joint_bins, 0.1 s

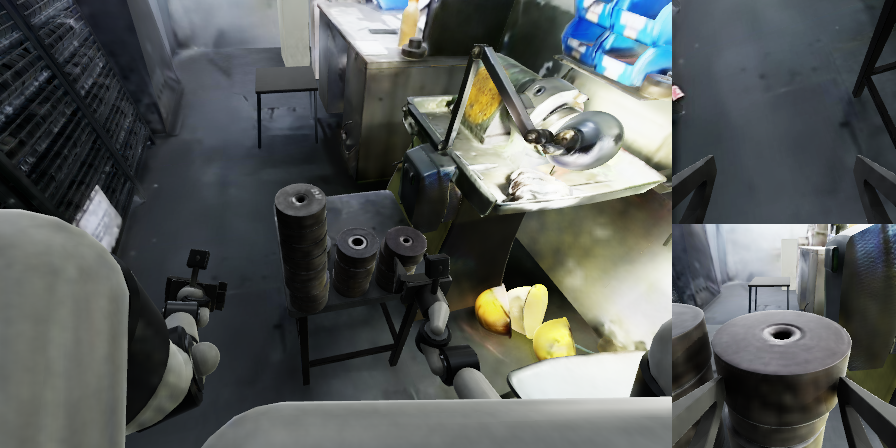R joints 20 13 -8 -91 4 -22 -3, 551 -151 143, 98 18 -1, 18 -98 0, 70. L joints -12 4 26 -41 -23 -1 -15, 577 361 -1, 75 10 -66, -2 -98 -18, 89. Torso joints 553. Base. Camera 64 58 723, 72 -5 -69, -3 -100 4

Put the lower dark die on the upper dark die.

125 126 128 132 127 128 127 199 128 128 128 128 128 128 128 253 128 128 128 128
